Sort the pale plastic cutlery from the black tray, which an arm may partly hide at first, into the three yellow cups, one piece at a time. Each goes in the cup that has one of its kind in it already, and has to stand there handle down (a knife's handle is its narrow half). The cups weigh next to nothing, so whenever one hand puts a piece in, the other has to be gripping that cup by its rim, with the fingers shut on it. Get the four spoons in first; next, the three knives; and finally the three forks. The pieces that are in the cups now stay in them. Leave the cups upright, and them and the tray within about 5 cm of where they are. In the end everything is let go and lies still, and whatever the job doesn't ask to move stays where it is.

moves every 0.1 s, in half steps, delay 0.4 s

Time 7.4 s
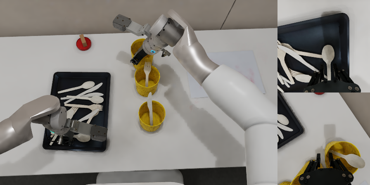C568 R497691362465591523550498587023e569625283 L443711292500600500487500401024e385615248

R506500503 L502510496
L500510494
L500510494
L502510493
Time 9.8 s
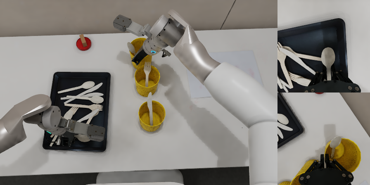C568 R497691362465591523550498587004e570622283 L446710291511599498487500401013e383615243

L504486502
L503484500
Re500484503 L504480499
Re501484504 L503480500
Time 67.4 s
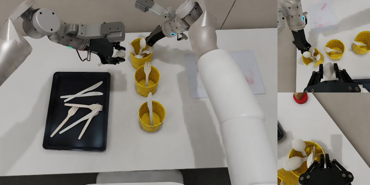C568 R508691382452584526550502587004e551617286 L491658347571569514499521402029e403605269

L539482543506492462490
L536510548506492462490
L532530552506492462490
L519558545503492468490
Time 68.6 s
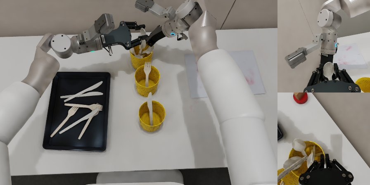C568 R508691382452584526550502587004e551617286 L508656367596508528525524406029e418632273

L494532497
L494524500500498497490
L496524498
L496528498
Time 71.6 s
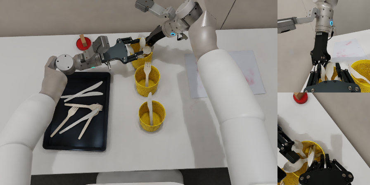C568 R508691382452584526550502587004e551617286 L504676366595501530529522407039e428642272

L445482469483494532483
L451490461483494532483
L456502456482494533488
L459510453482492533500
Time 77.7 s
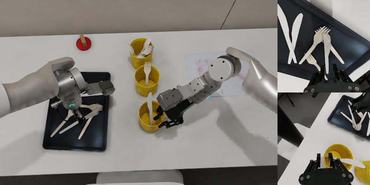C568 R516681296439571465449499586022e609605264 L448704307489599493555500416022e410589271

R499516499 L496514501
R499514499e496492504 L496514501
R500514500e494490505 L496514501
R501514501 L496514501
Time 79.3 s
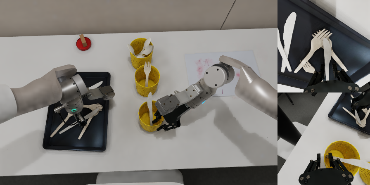C568 R516691296439571465449499586022e606607266 L447712306488599492555500417022e410595272

Re499488501 L499508499
R500500500 L500500500
hold
L500498500
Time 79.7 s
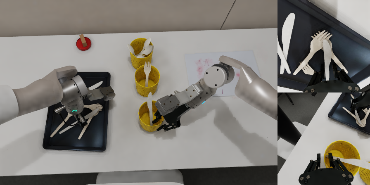C568 R516691296439571465449499586022e606607266 L447714306489599492555500417022e410596272

hold
R501500499500500500478 L500500500
R500500500500500500478 L499504499
R500500500500500500489 L499504499500500500490
L500506497500500500490
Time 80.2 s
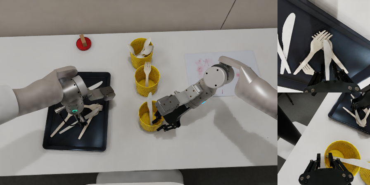C568 R516691296439571465449499586022e606606267 L447714306488599492555500417021e410596272

L500506497500500500481
L500504497500500500487
L500486500500500500490
L500470500500500500490
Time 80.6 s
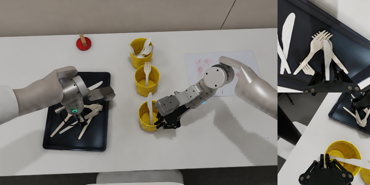C568 R516691296439571465449499586005e606606267 L447714306488599493555500416016e410596272

L500460503500500500490
L501462504
L501466504
L500480503
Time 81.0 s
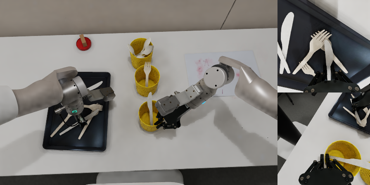C568 R516691296439571465449499586005e606606267 L447713306488599492555500416010e410596272

L500484503
L500484500
Re496490504 L500482503
Re496490504 L501482501
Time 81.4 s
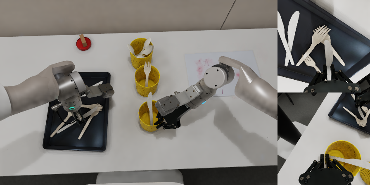C568 R516691296439571465449499586005e606606267 L447706306488599492555500416010e409592271

L501482501
L501482501
L501488501
L501494501
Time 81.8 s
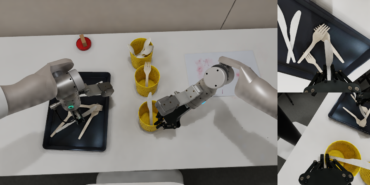C568 R516691296439571465449499586005e605605267 L446704306488599492555500416010e409590270

Le506490500
Le506490500
hold
hold
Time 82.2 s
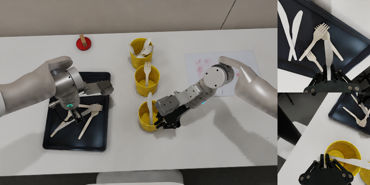C568 R516691296439571465449498586005e605605267 L447701306488599492555500416010e408589269

hold
L514490501503502492490
L530480503506502483490
L548464508511504474490
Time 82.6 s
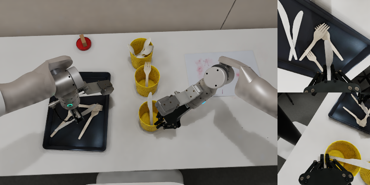C568 R516691296439571465449499586005e605605267 L447701306488599493555500416010e408588269

L563454510514508465490
L569450510514508462490
L569450510514508462490
L573448511516506464490
L575448510516506464490e463524472
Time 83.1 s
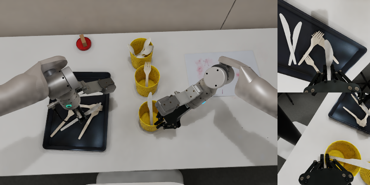C568 R516691296439571465449499586005e605605267 L454696306502600498552497415010e404587265

L583446510514506462490e468530478
L589448508514504462490
L582454506511504468490
L569462504511504474490
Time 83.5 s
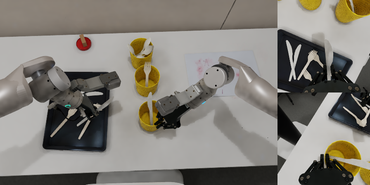C568 R516691296439571465449499586005e605605267 L468687308528596507546493412010e397587258

L566464507511502476491
L568466506508500476491
L568466506509502478491
L568466503509502478490
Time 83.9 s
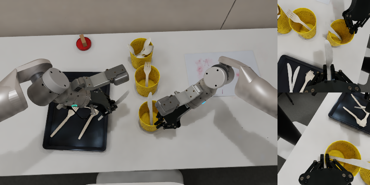C568 R516691296439571465449499586005e605605267 L485677310550585514541491409010e393591256

L547478500505502485490e501520507
L545478502505500485490e502524509
L558472507509500481490
L569466504511502476491
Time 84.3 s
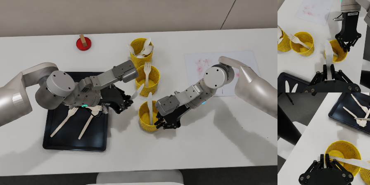C568 R516691296439571465449499586005e605605267 L498670312564574520539491408010e393593257

L544482500506502486491
L531508496506500480491
L538522494513500469490
L515552484508500473491
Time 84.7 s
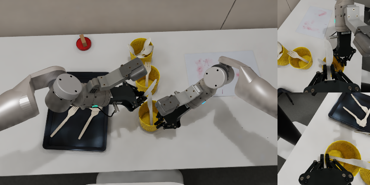C568 R516691296439571465449499586005e605605267 L507665313571566523538491408010e394597258

L489570480505500482491
L486550488502500490491
L486544491500500492491
L486538494503500492491
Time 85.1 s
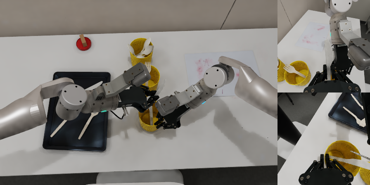C568 R516691296439571465449499586005e605605267 L517663313582551527535493407010e394602260

L482550492499498493491
L489528497e495526491
L490524498502500496491e495524491
L492518500503500494491
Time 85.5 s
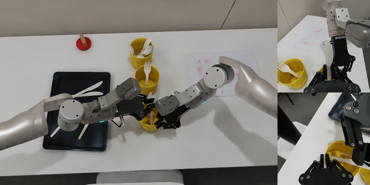C568 R516691296439571465449499586005e605605267 L515673310587540528533493406010e392610258

L490524498
L492522497500498497491
L493518498
L492518500500500497491
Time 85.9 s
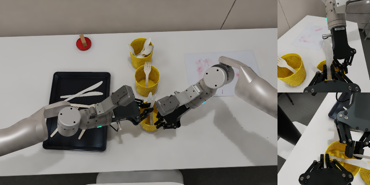C568 R516691296439571465449499586005e605605267 L513678309589537528533493406010e391614256

L493518501502500496491
L493518498
L496512498
L499506501
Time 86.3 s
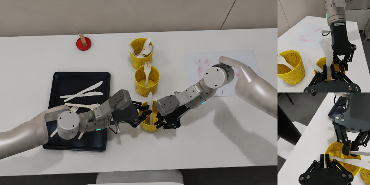C568 R516691296439571465449499586005e605605267 L512682308590534529533493406010e391617256

L497504503
hold
hold
L499502501500500500520
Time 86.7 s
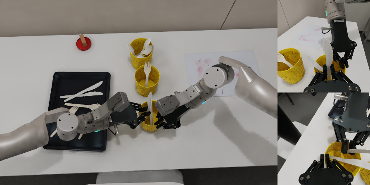C568 R516691296439571465449499586005e605605267 L511684308590532529533493406010e391618256

L500502500500500500520
L500500500500500500516
hold
hold
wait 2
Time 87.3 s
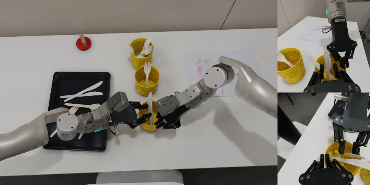C568 R516691296439571465449499586005e605605267 L511684308590532529533493406027e391618256

L489488497498500504500
L478474493498500510500
L462452489498500513500
L453440484496502517500
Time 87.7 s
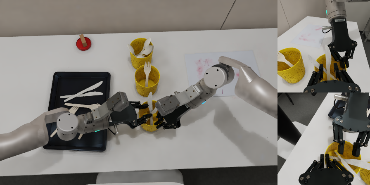C568 R516691296439571465449499586005e605605267 L511684308590532529533493406028e391618256

L441438492496502522500
L436440502496502525500
L437464523496502528495
L440490541496502528495
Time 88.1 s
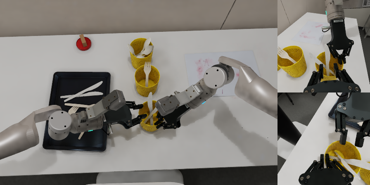C568 R516691296439571465449499586005e605605267 L505679306587540528533493406028e387613250

L459500538498500521500
L464510541498500518500
L464524544496502522500e517498530
L458530552496500525500e520498536
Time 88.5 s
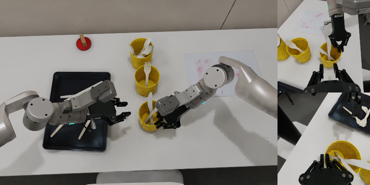C568 R516691296439571465449499586005e605605267 L492673307578558523532495405026e382605243

L464532550493500522500
L460534551495500524500
L460532548495500524500
L461534547492498524500
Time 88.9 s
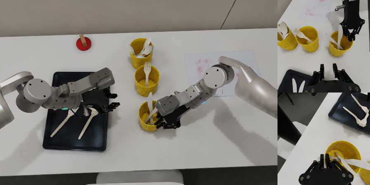C568 R516691296439571465449499586005e605605267 L484677315568570521532497405024e385603247

L461538549492496527500
L466532543493496522500
L467534538492494524500
L463540542490490528500
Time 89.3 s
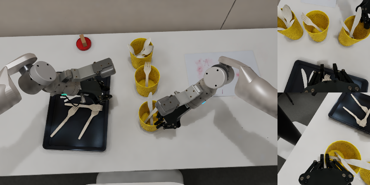C568 R516691296439571465449499586005e605605267 L477683323557580518532498405024e390601254

L475530532494492520500
L478530526494492517500
L475534523491490519500
L479532522491490519500
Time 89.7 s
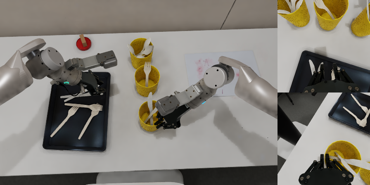C568 R516691296439571465449499586005e605605267 L470690332542589515536499407024e397599263

L490518512495494510500
L491514508495494507500e517514512
L490516509494494508500
L494516511494494508500
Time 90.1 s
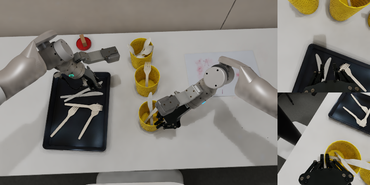C568 R516691296439571465449499586005e605605267 L464697338526596512542500409024e406600270

L495512510497494508500
L490512507498496507500
L493512507497496506500
L493512507495496507500
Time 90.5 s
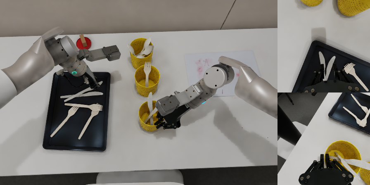C568 R516691296439571465449499586005e605605267 L462700341519598509546499411024e411602274

L494510505497496506500
L494506503
L497504500
hold
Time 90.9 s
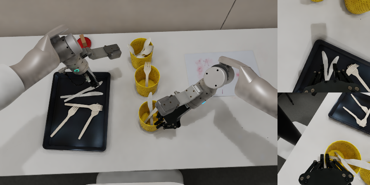C568 R516691296439571465449499586005e605605267 L461702343514599508549500413024e414603276

hold
hold
hold
hold
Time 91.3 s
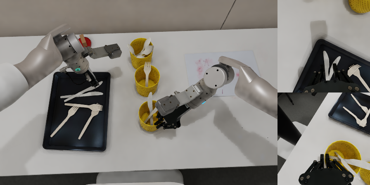C568 R516691296439571465449499586005e605605267 L460704343512599507550500413024e416603277

hold
L500504500
L501508501
L503512503
L503514503
L503512503500498500500
L503512503
L503512503
L503510503
L503510503
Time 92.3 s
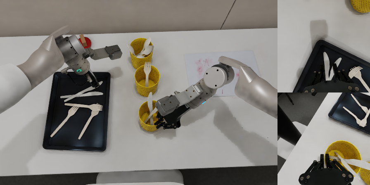C568 R516691296439571465449499586005e605605267 L460706343512599507550500414024e417605277

L503512503
L503512503500498500500
L501512501
L501512501
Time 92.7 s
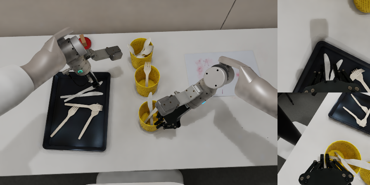C568 R516691296439571465449499586005e605605267 L460708344512599507551500414024e418606278

L501510501
L503510503
L501510501
L503508500
